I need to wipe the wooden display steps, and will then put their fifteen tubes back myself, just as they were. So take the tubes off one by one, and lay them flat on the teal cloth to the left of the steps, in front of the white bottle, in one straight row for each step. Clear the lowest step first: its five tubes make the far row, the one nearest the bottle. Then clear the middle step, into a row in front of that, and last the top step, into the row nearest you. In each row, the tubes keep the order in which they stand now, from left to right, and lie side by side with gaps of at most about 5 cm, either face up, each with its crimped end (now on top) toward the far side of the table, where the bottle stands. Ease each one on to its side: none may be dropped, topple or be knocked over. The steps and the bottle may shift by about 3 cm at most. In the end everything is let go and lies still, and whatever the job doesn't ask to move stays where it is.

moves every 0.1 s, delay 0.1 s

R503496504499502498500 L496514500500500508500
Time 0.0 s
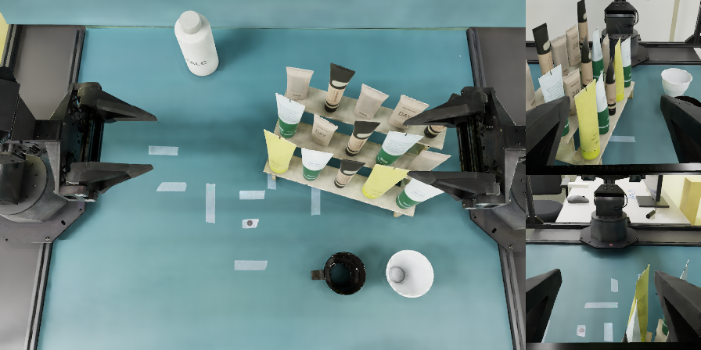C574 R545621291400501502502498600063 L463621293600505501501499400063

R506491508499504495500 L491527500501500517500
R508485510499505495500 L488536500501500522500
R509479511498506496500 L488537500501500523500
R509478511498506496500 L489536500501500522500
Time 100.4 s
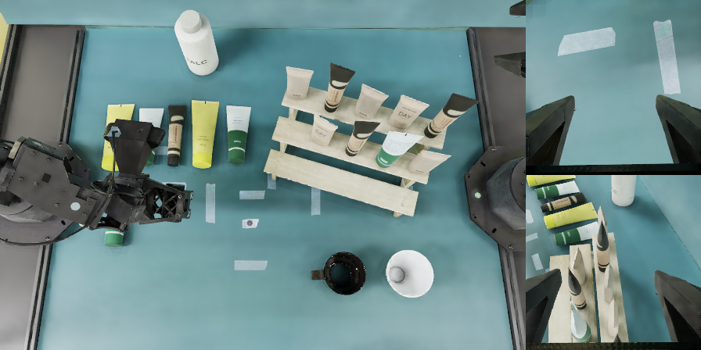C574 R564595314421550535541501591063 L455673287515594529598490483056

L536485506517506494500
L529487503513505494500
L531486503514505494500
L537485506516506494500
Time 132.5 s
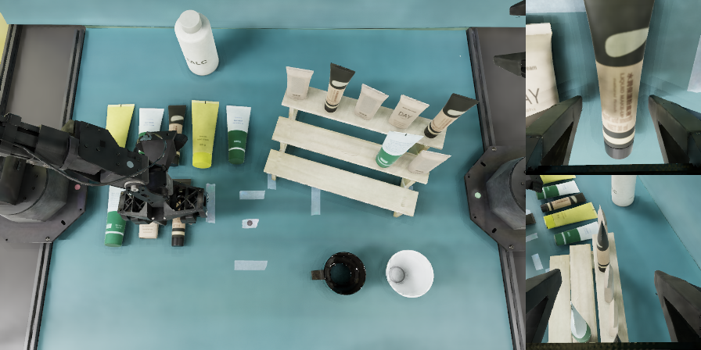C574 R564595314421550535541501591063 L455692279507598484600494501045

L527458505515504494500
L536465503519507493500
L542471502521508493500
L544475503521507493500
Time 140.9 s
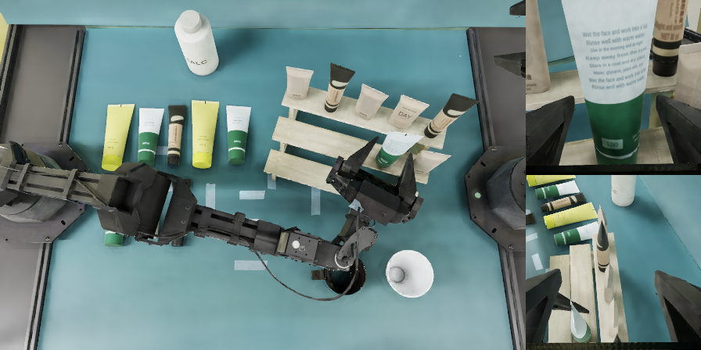C574 R564595314421550535541501591063 L554662306549503587587501451056

L500500499499500500467
L500500500500500500479
L500499500500500500489
L500499500500500500489
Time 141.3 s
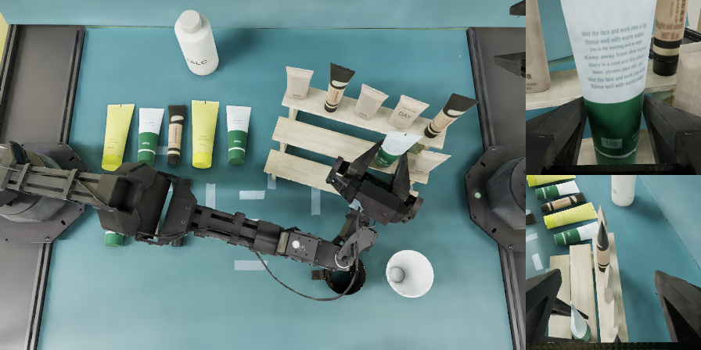C574 R564595314421550535541501591063 L554662306549503587587501451036

L500500500500500500489
L498488498
L497476495
L497476495
L498478496
L498484497
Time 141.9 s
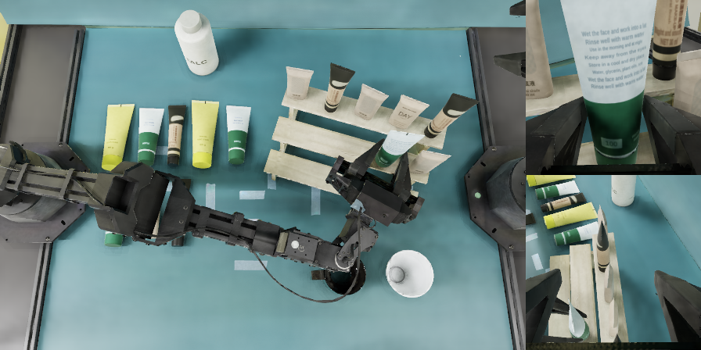C574 R564595314421550535541501591063 L554660305549504587587502451036

L498486498
L499486498
L499485498
L499488499
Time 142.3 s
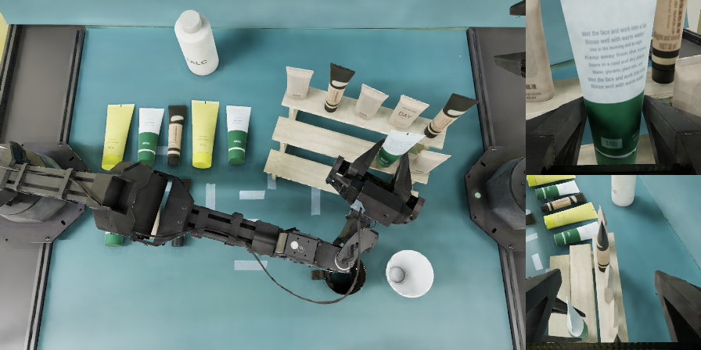C574 R564595314421550535541501591063 L553659305549504587587502451036

L499493499
L500497500
hold
hold
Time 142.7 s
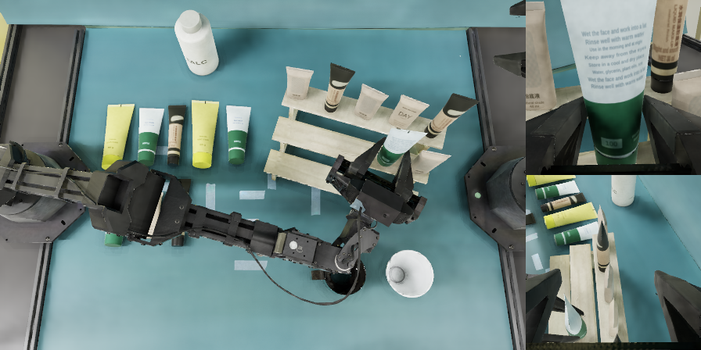C574 R564595314421550535541501591063 L553656305549503587587501451036

L490501491495499501490
L479501483490498502490
L469504479483497503490
L464506479480496503490
L462511484478495504490
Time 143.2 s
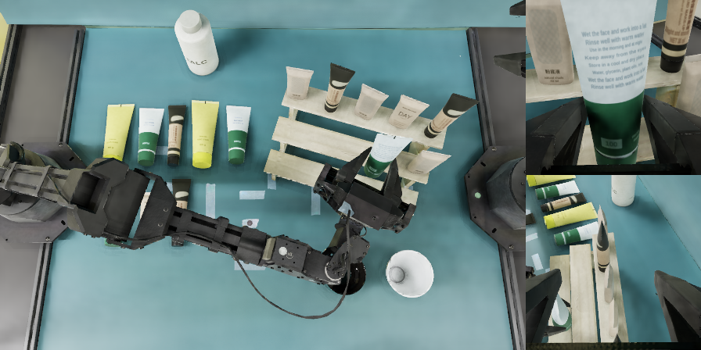C574 R564595314421550535541501591063 L546657299546516587588497453036

L461514488478495505490
L460516490478495505490
L460518489478495505490
L461518488478495505490
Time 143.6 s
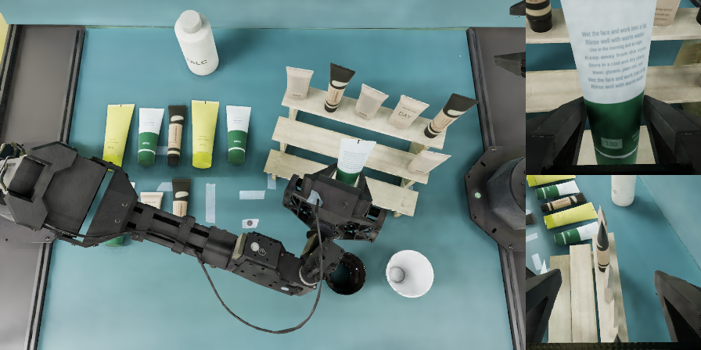C574 R564595314421550535541501591063 L532659295540541582591490460036

L461519487477496506490
L461521488477496505490
L461522489478495505490
L460523490478495506490
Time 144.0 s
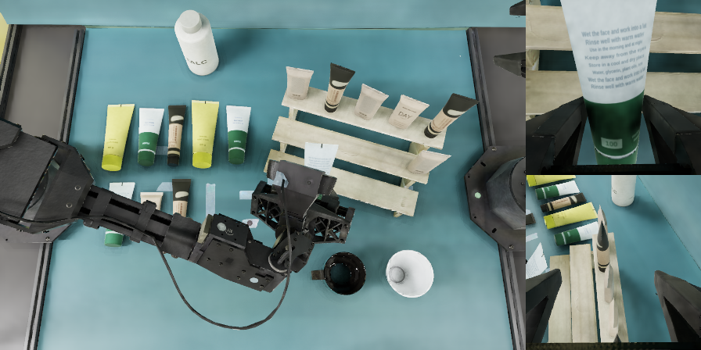C574 R564595314421550535541501591063 L517664290534566567594484469036

L460524491478495506490
L461524493478494506490
L461524494478493506490
L461526494477494507490
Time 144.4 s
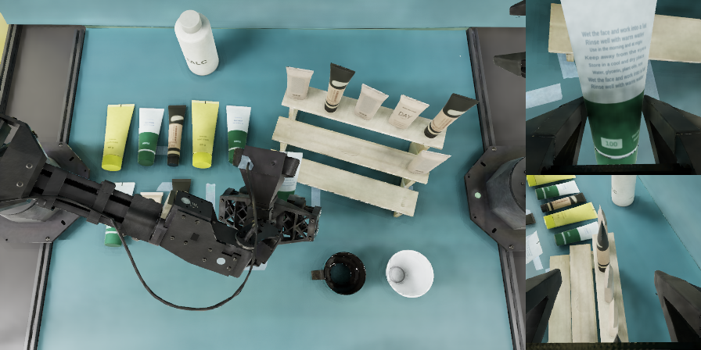C574 R564595314421550535541501591063 L505668286528581551595482476036

L460528493477494507490
L461528494478494507490
L461529493478494507490
L461530492478494508490
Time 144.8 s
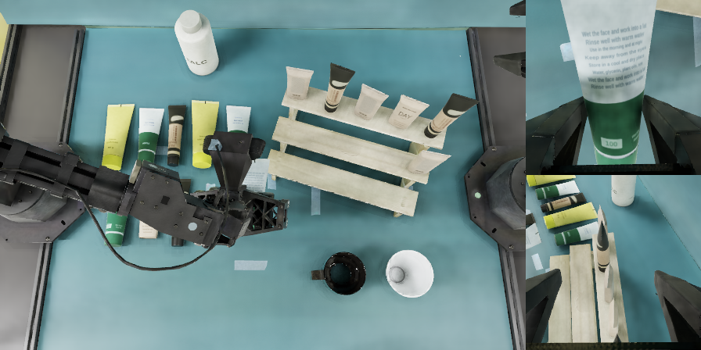C574 R564595314421550535541501591063 L492674283521594529597483486035

L461531492477494508490
L465532494478494507490
L470530495481493506490
L475528496484493506490
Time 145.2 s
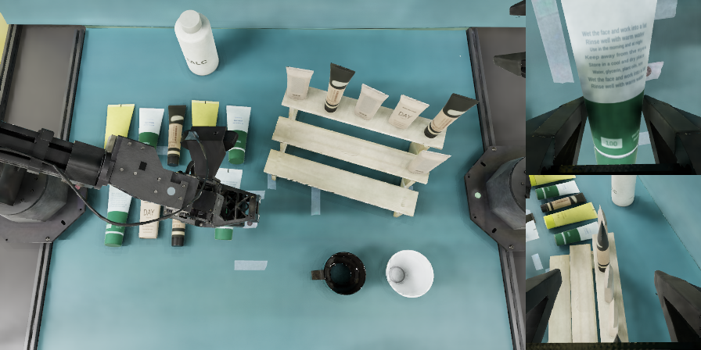C574 R564595314421550535541501591063 L479681280514599504599486493035

L483527496489495505490
L489526498493496505490
L492525499495496504490
L492525501496497505490
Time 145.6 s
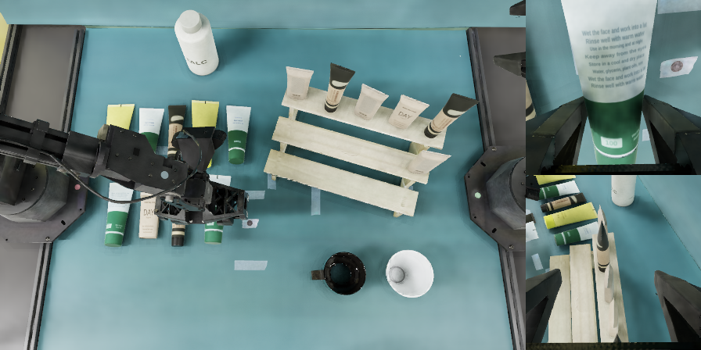C574 R564595314421550535541501591063 L475685279513599493599487497035

L492525501496497505490
L492525501497496505490
L492525501497496505490
L492524501497497506490
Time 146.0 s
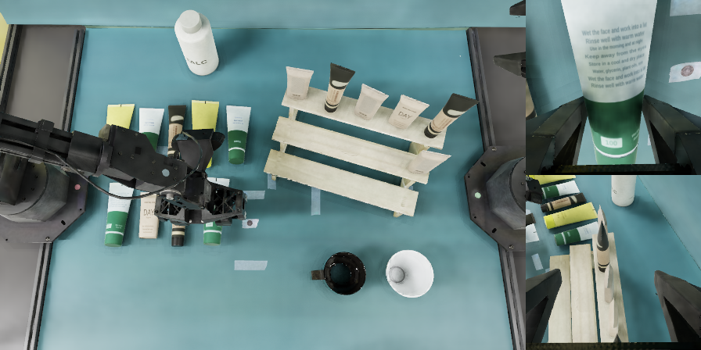C574 R564595314421550535541501591063 L474688278513599490599487498035

L493522502497497505490
L494519502498497505490
L494517502499497505490
L494517502499497505490
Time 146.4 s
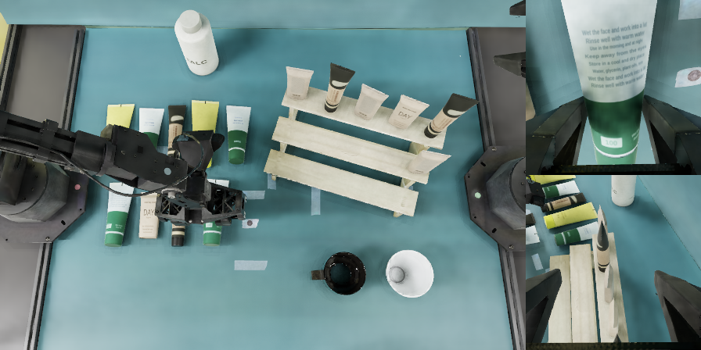C574 R564595314421550535541501591063 L473690278512599488599487499035

L494517502499497505490
L494516502499497505490
L495512501499498504490
L497507501
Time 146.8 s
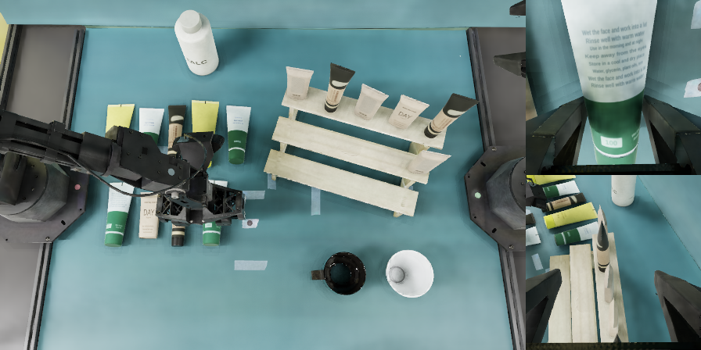C574 R564595314421550535541501591063 L472693279510599488600490500035

L499503501
L499501500
hold
hold
L500500500500501500521
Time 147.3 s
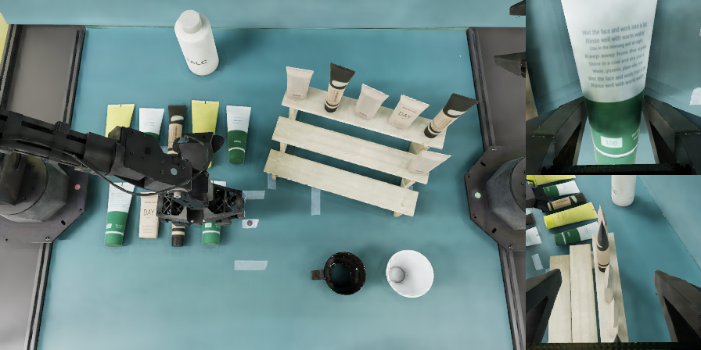C574 R564595314421550535541501591063 L472694279508599487600492501035

L500500500500500500521
L500500500500500500514
hold
hold
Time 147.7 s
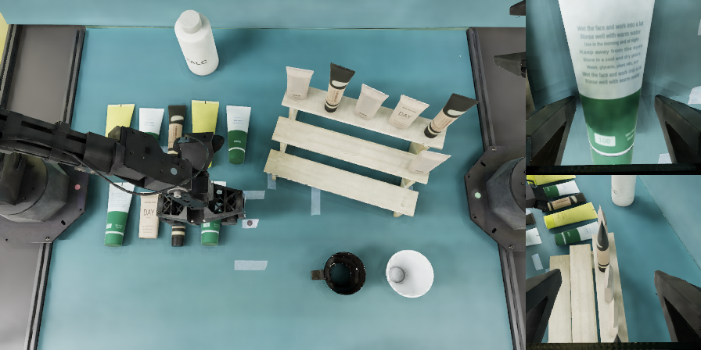C574 R564595314421550535541501591063 L472694279509599487600491501054

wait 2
L503494500
L505487500
L508471502505501498500
L513457503509502495500
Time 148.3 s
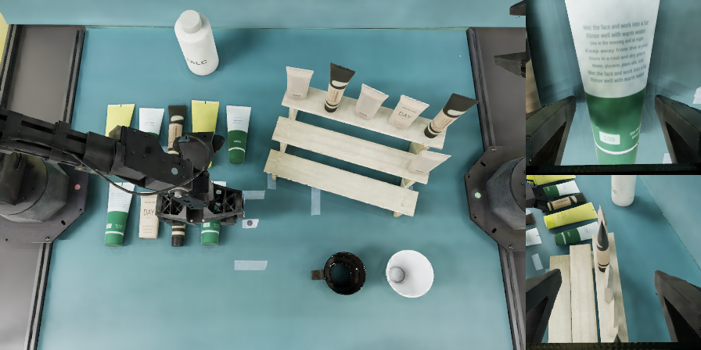C574 R564595314421550535541501591063 L471693279506599488600494501054

L525456503514505492500
L534463501518508490500
L541470501520508490500
L544473501520508490500
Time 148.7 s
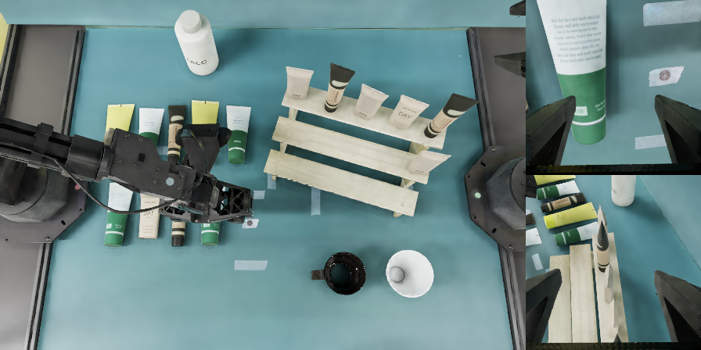C574 R564595314421550535541501591063 L479681281512599505599488495054

L544477502521508491500
L545477503521508491500
L546477502521508491500
L546477502521508490500
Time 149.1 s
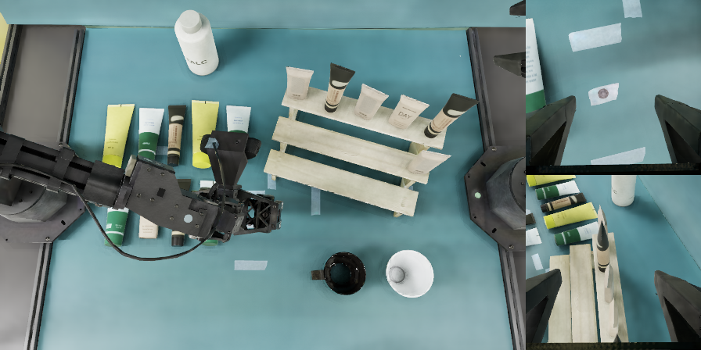C574 R564595314421550535541501591063 L492675283522594528597483482054

L546477501521508490500
L546477500521508490500
L547476501520508490500
L546476501520508490500
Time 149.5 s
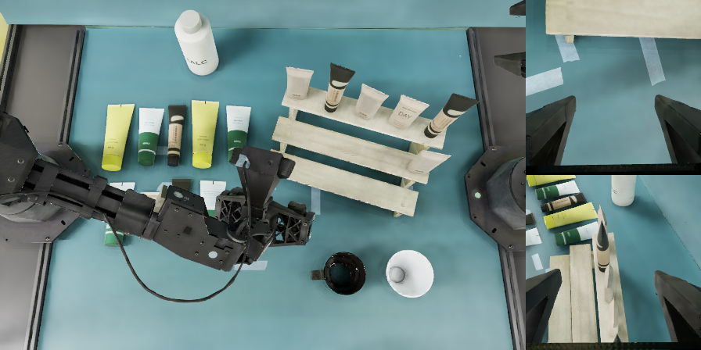C574 R564595314421550535541501591063 L507671284533582548593481469054

L546476501520508490500
L546475501521508490500
L546475500521508489500
L546475500521507489500
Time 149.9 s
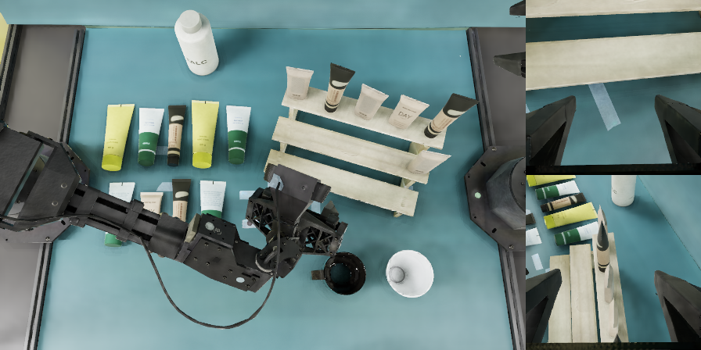C574 R564595314421550535541501591063 L521667285543565563588484456054

L546474500520507489500
L546473500520508489500
L546473501521508489500
L546472502521508490500
